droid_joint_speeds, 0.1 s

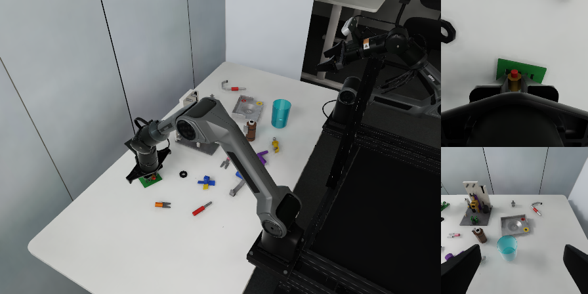R joints 4 1 -29 0 63 -1, 111 -298 295, 85 5 -52, 6 -100 0, 100. L joints -1 134 -85 -19 34 26, 471 238 25, 23 -19 -96, 26 96 -13, 17. Camera -106 758 851, 37 -63 -69, -86 -51 0

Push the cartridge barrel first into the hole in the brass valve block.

[-0.06, 0.80, -0.34, 0.40, -0.03, -0.63, 0.00, -0.02, -0.16, -0.07, 0.10, 0.24, -0.09, 1.00]
